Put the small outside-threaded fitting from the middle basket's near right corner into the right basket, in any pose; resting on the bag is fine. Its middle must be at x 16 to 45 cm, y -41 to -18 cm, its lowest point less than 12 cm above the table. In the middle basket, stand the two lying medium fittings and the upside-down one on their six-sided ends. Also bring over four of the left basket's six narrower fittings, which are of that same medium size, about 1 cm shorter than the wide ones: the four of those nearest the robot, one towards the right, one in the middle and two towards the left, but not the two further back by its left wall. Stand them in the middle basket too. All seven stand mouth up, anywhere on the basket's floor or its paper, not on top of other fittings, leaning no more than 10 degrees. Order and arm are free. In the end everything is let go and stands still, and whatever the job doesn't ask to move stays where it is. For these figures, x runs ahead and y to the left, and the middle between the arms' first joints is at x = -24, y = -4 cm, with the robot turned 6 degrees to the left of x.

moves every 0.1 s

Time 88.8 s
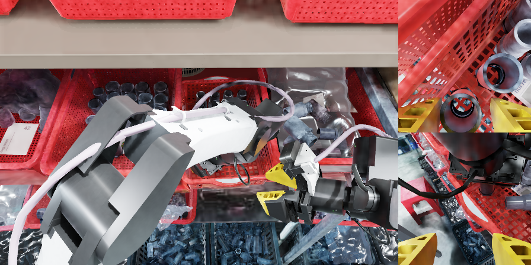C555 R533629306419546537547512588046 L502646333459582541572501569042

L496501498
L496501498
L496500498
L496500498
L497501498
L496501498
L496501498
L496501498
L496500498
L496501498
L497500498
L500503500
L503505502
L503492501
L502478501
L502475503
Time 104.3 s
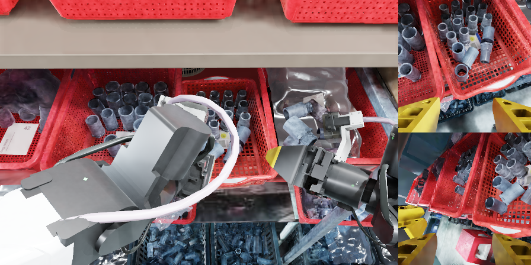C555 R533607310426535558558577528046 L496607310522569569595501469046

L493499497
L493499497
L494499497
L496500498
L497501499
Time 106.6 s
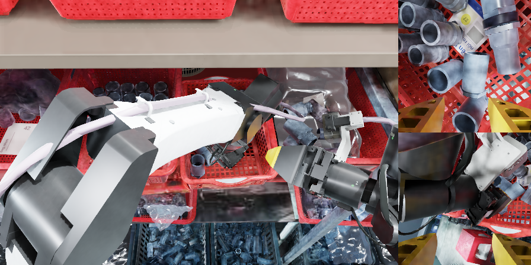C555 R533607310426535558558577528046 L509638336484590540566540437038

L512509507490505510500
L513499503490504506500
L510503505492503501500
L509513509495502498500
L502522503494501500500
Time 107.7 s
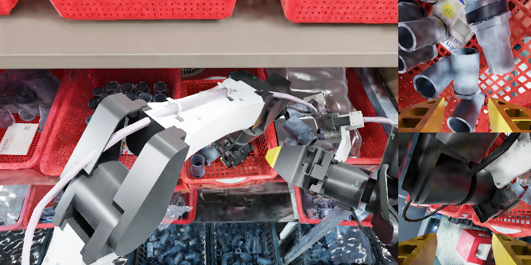C555 R533607310426535558558577528046 L511641336476593529560537429038

L500510502
L500509502
L500505503
L500501504
L500498504
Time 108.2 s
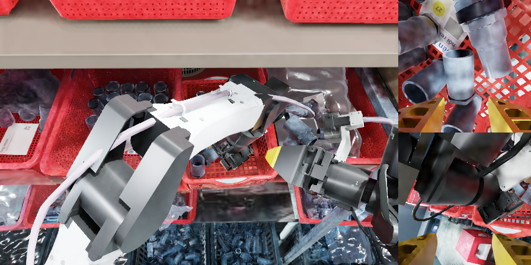C555 R533607310426535558558577528046 L511644335476593526559536427038

L500498503
L500499502
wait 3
L499502500500499500500
L499503499500497500500
L497506499501495500500
L496508499501494501500
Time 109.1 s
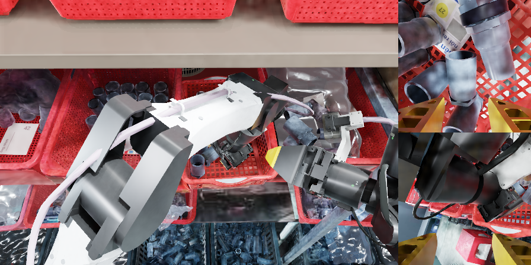C555 R533607310426535558558577528046 L511644336476593527560536429038

L495510499501493502500
L492513499501492503500
L491513501502494504500
L491512503503495505500
L491511504504496506500
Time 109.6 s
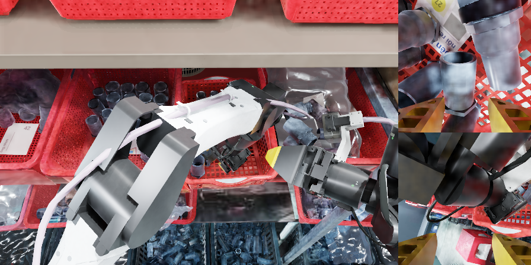C555 R533607310426535558558577528046 L510649336472593525563537432038

L491513504504497506500
L492512505504497506500
L491511504504497506500
L492511503503498505500
L493512502503498505500
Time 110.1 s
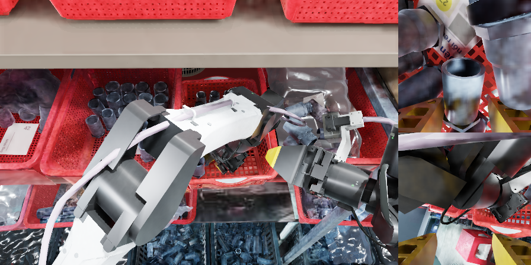C555 R533607310426535558558577528046 L508652338468590529562543434038

L494510500501498504500
L494508498501498503500
L496504499
L497501499
L497501498500498501500
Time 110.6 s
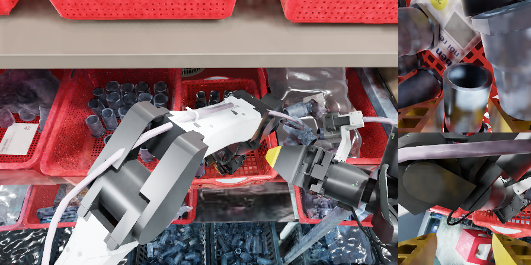C555 R533607310426535558558577528046 L507654338466590529561544435038

L497501498499498500500
L499502497497498498500
L500502496495499497500
L501502495493499495500
L504502495492499494500
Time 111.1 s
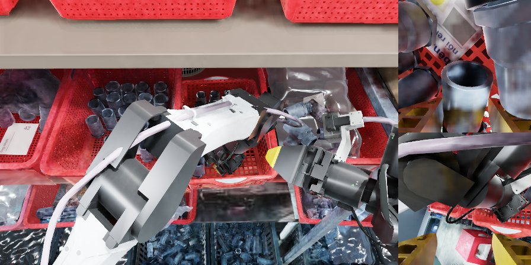C555 R533607310426535558558577528046 L507654337468591525564540434038

L506502495491499493500
L507503495491500493500
L507503494491500493500
L507503494491501493500
L506503495492501493500
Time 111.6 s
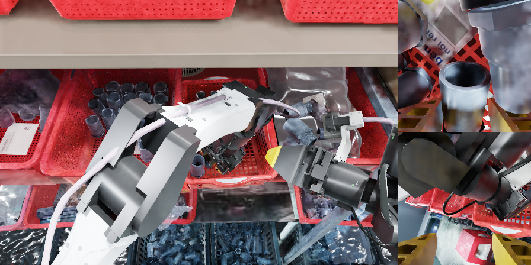C555 R533607310426535558558577528046 L508655337474595517568530433038

L506503495493501494500
L505502495494502496500
L505502495496502497500
L504501496497502498500
L503501496497502498500
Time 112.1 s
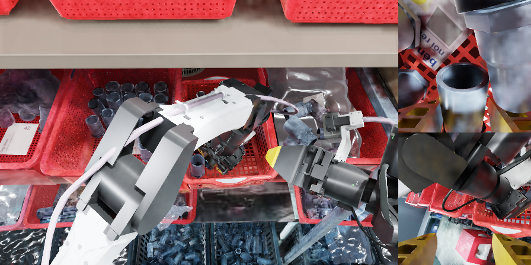C555 R533607310426535558558577528046 L509655336477596513569526432038

L503501496497502499500
L502501496497502499500
L502501498
L502501499
hold
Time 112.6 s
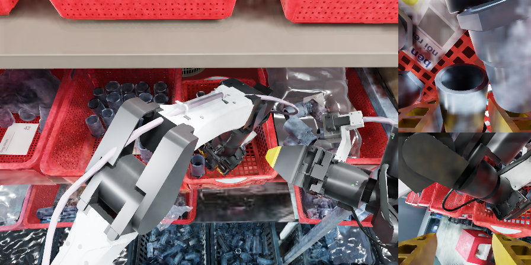C555 R533607310426535558558577528046 L509655335479597511568523431038

hold
hold
hold
L500500500500499500462
L500500500500499500462
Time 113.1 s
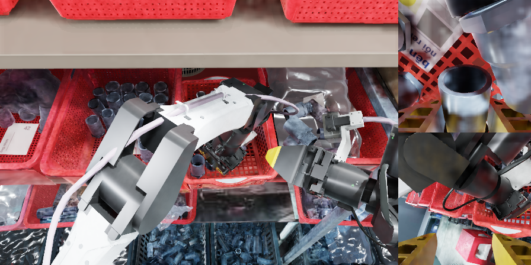C555 R533607310426535558558577528046 L509655335479597511568523430033

L500500500500499500467
L500499500501499500467
L499500500501499500467
hold
L503483502502500499490
L507466505503499498490
L507462503504500497490
L507465502505501496490
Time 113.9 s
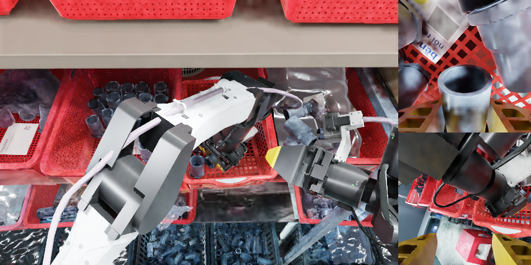C555 R533607310426535558558577528046 L509651335478597510568523430033

L505470498505503495490
L505469497507505493490
L506470498508506492490
L505472497507506492490
L505476496506507493490
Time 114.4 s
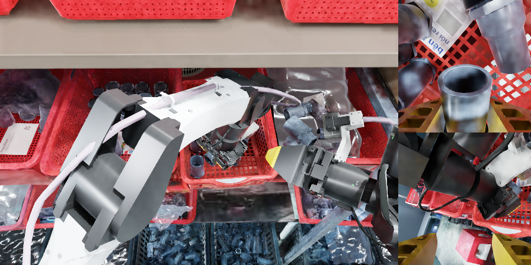C555 R533607310426535558558577528046 L510647335485597517568522430033

L504478496505507493490
L504479496506508493490
L505477496506508492490
L505476495507509491490
L505475495507509490490
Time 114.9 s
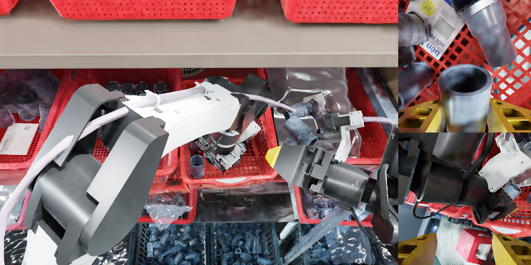C555 R533607310426535558558577528046 L511645333495597523564521426033

L505474494507511488490
L505474494508513486490
L504472493508516484490
L501471493507517482490
L500472492506519482490
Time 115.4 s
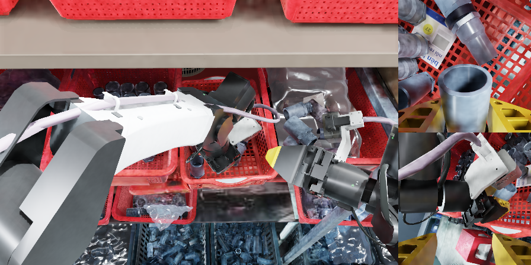C555 R533607310426535558558577528046 L511641332517593532557517420033

L501473491505520481490
R497502506498496499500 L501475489504521481490
R495503513496493497500 L502476488504521480490
R491512518491488495500 L502476487504522480490
R487520519489484494500 L502476486505522479490
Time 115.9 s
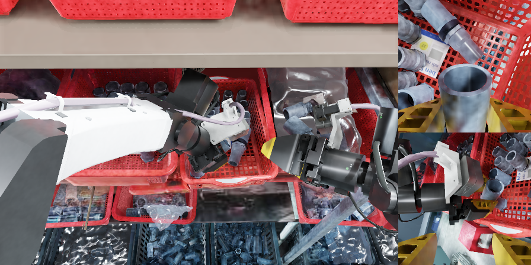C555 R531609314423542548557579522046 L509637331544585529543508410033

R485523519489482492500 L502476485505523479490
R485521519490482492500 L501476484505523479490
R486504517493486488500 L501478483504523478490
R488490516496491485500 L501480482504523478490
R487490514501496486500 L501479482505522478490
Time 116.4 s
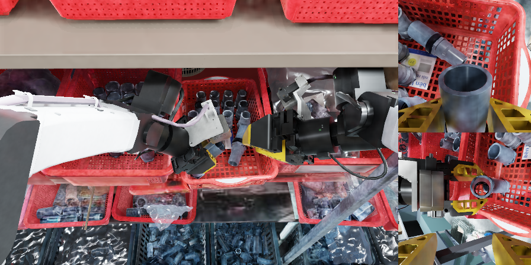C555 R524610319422558523562576519046 L507635329568572518524501403033

R488499513502500489500 L502479482505522479490
R485522505498502493500 L503482485505517484490
R481530505497502496500 L505487487504512489490
R487527500495502498500 L505492489502508494490
R495523493492503499500 L503495490501505496490
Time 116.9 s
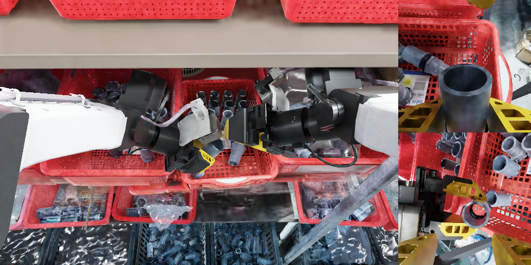C555 R517613323426562525567571523046 L507631327579561511511503401033

R502521492492503499500 L502496492501504497490
R502518493493502499500 L501497492501503497490
R502517493494501499500 L501496494501502498490
R502517493494501499500 L501496497
R501515494495501499500 L501494500
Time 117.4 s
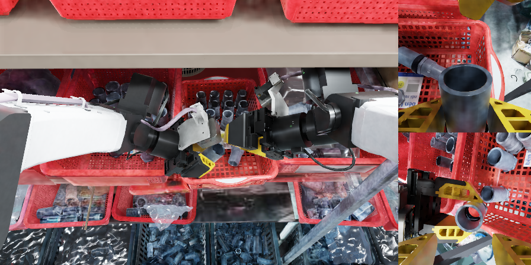C555 R518616322427564523568571519046 L508632325580560508509502400033

R501509496 L501494501
R501503499 L500494501
L500494501
L500496501
hold
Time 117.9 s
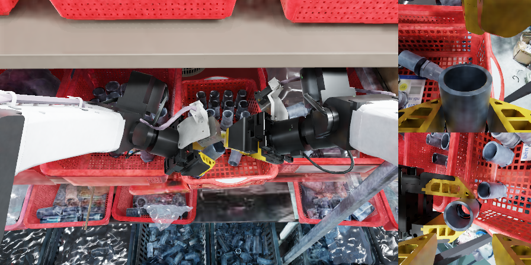C555 R518617321427565522568571517046 L508630325580559509509503400033

hold
hold
R497500501
R494500502
R490502503
R487503504
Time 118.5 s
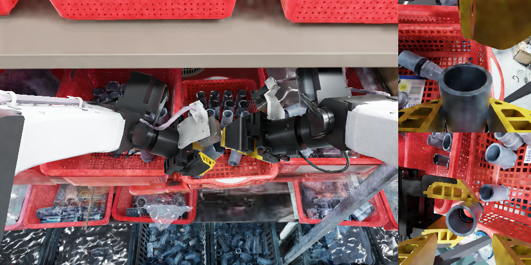C555 R516618322427564523568571518046 L508630325580559509509503400033

R487506504
R488508504
R489510504
R488511503
R489509501
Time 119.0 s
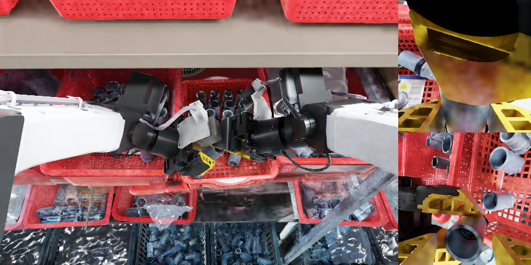C555 R511621324427564523568571518046 L508630325580559509509503400033

R491508500
R495504500
R497502499
R498501499
hold
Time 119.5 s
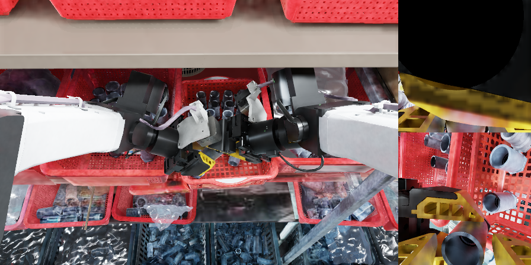C555 R510622324427565523568571517046 L508630325580559509509503400033

hold
R499500499500500500460
R499500499501500500460
R499500499500500500466
R499500499500500500466
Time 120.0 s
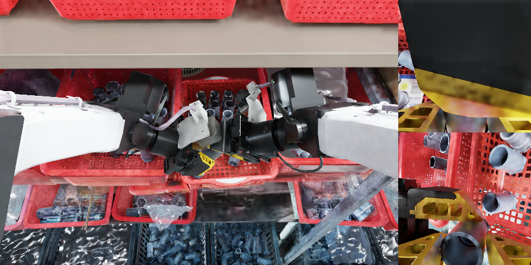C555 R509623324427565523568571517035 L507630325580559509509504400033

R499499499500500500466
hold
L501501500499500500514
L501501500499500500514
L500500500499500500512
R502498501
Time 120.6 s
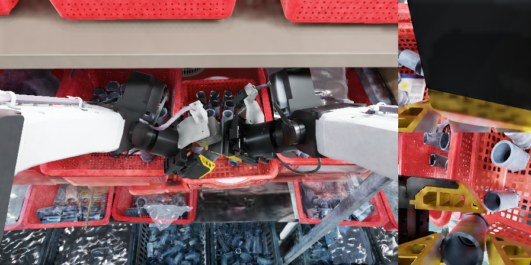C555 R509623324427565522568571517035 L507630325580559509509504400045

R503498502 L491490499500501499500
R503498502 L482480497501501499500
R503498502 L477474502504500498500
R502498502 L478471506507500497500
R506491510506502495490 L473479511505494499500
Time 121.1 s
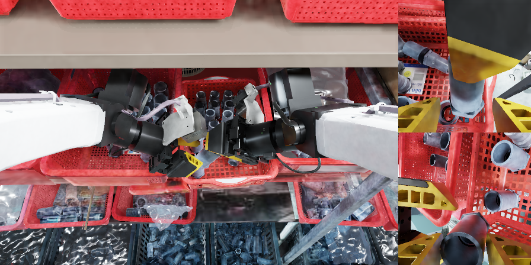C555 R509623324428565522569571517035 L500626324580560509512500401045

R508484517511503490490 L466487516503487500500
R514487519512505483490 L459492521500481501500
R517489520514505479490 L456498521497476503500
R518494518513505476490 L456503521495474504500
R518498515512505474490 L457505521495473504500
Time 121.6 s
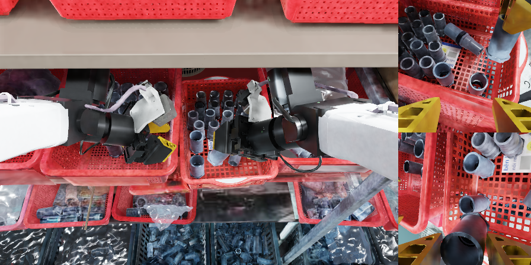C555 R515625326445578531583553516035 L485624332574561529536502407045

R519501515511505473490 L457506522495473504500
R520502516510505472490 L456507522494472504500
R522501516508505472490 L456511521493472504510
R522499517508505472490 L455514521493472504510
R522501517504504472490 L455507528495472503505
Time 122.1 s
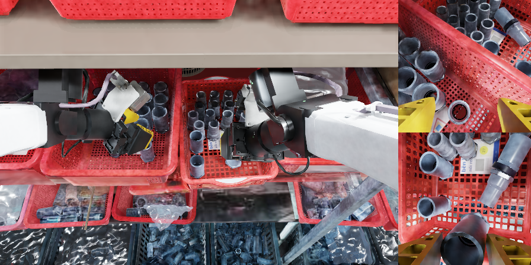C555 R522629327474589537597522512035 L469626341558566548565499424055

R522505516501504472490 L454500535498471503500
R519521508498503478490 L454503536498471503489
R515535499497501485490 L454506536497471504489
R510528497497500490490 L453513532495470504494
R506520495497499493490 L452515531495470504500
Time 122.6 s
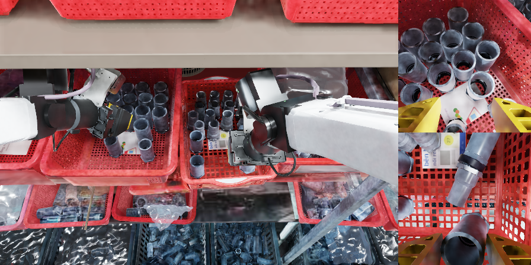C555 R528637328494594534600503508035 L454627351537569562586499449045

R503509498499499495490 L451517533496469504500
R501506499499498497490 L450518535496468504500
R500506499499498497490 L461520532497475503500
R500506499499498497490 L471521529498481503500
R500505500499498497490 L482523513497488502500
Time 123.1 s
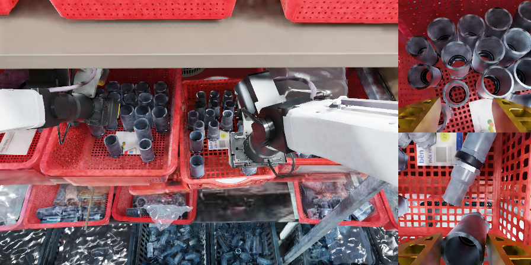C555 R528638327496594533600501509035 L442635360516573566597500476044

R500504500 L488525498495493502500
L491518495496495502500
L493515495497497502500
L493514496497497502500
R499499501 L493513497497497502500
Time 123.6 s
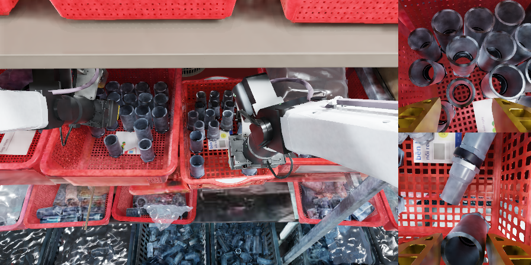C555 R529639327497594533599499510035 L441637360514574565598500479044

R499499501 L494513497497497502500
R499499501 L494513497497498502500
R499499501 L495512497497498501500
R499498501 L496508497
R499498501 L497504498
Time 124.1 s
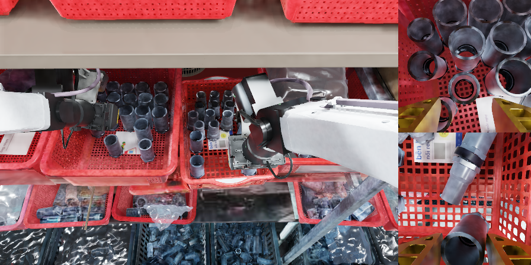C555 R528639327497594533599499510035 L440640360512576564598501480044

R500498502 L498501499
R500498502
R500498502
R500499501
R498501503
R497504504501501501490
R497509504
R498512503500501500490
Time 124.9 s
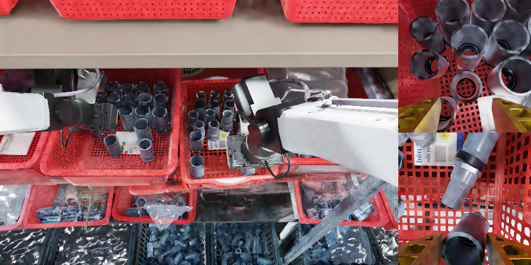C555 R528641328497594533599499510035 L440640359512576563598501481044

R499516500498501500490
R499518499497501499490
R499515500
R499512501
R499506502
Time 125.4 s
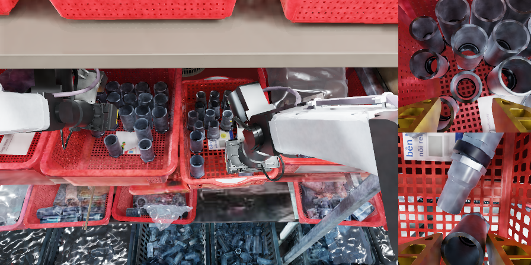C555 R528646328498595531599499511035 L440640359512576563598501481044

R500503500
R500503499
R500503499
R500503499
R501503499
R501503498
R501503497
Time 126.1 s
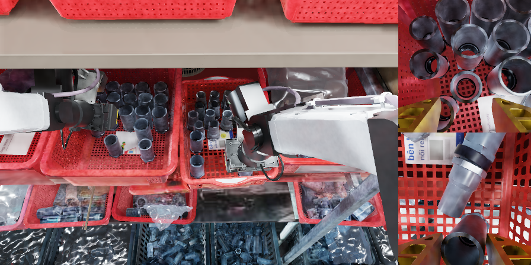C555 R527646329498595532599499510035 L440640359512576563598501481044

R501503497
R501503497
R501503497
R501503497
R501503497
R501503497498500500516
R501503497498500500516
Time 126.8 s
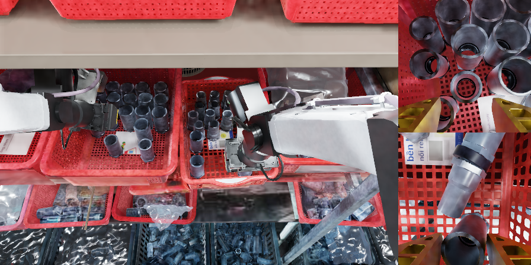C555 R527647329498595531600499510043 L440640359512576563598501481044

R501503497498500500514
hold
R500497501
R500497501
R500497501
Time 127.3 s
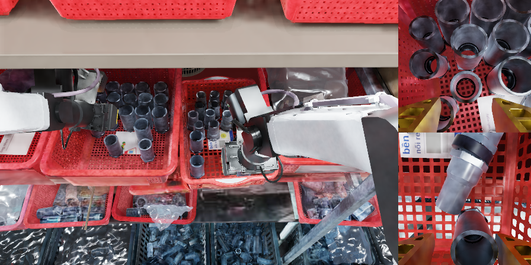C555 R527648328498596530600499510050 L440640359512576563598501481044

R500497502
R500497503
R500497503
R500497503
R500497503
R500497503
R500497503
R499497503
R496484511505500501500 L500502502
R493471520508500503500 L500504503
R494466519508500503500 L501507505501500499500
R496465515506500502500 L501508508
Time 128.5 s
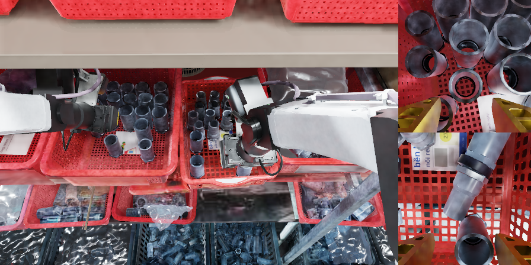C555 R526643331497595532600500510050 L440642359512577563598500481044

R497462507505500501500 L501507511503500499500
R497460504505500501500 L501506512504500499500
R500468492507499501500 L502504514505501499500
R503478481508497500500 L502507512503501498500
R509482471512494501500 L502509510
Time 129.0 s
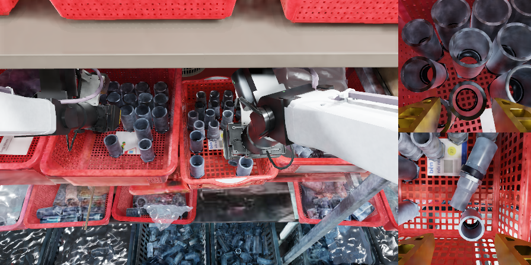C555 R527632328495592538599501510050 L440644363513573567598500480044

R513484466515491501500 L502511509501501498500
R519477469518488501500 L502511505
R524473472518486502500 L502512501
R529470474518484502500 L502513500
R530470473517483503500 L502512500
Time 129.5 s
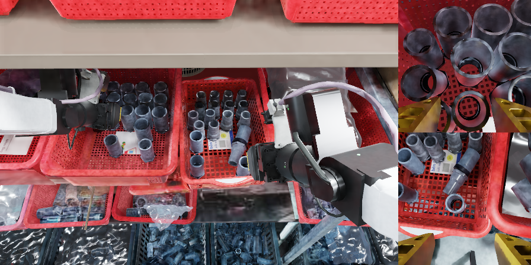C555 R538620317487579560598501520050 L440644365514571569598500480044

R528467473518480503500 L502512499
R526465474518478504500 L502512499
R517473476514479503500 L502512498497500499500
R507480481511480502500 L502512496497500499500
R496495487506483502500 L502512496497500499500
